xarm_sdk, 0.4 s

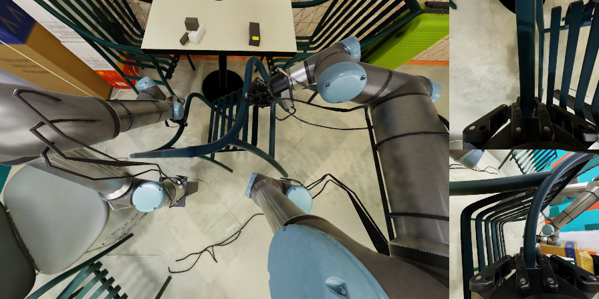R 389 -80 791, -4 77 -63, 16 63 76, 30. L 427 284 469, -25 -31 -92, -14 -93 35, 34. Camera 76 -3 1250, 23 1 -97, 2 -100 -1
right.set_servo_cartesian([389.4, -80.3, 791.0, 129.7, -8.7, 176.2])
right.set_gripper_position(292)
left.set_servo_cartesian([426.5, 283.9, 469.4, 159.1, 10.6, -12.6])
left.set_gripper_position(334)

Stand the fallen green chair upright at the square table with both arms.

right.set_servo_cartesian([391.4, -87.3, 791.8, 124.8, -8.4, 175.8])
right.set_gripper_position(1)
left.set_servo_cartesian([436.8, 297.3, 498.6, 163.7, 10.7, -12.5])
left.set_gripper_position(0)
